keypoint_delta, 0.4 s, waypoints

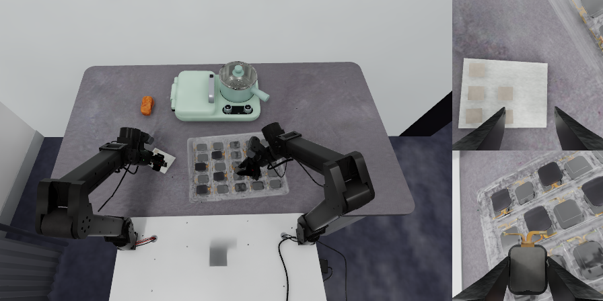R 67 832 374, -73 68 -12, 20 38 91, 34. L -247 858 422, 32 88 35, 90 -16 -41, 44. Camera 916, 1 88 48, 100 -2 0

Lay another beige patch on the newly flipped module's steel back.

R500501485537538503523518497 L493510497469519501463497511
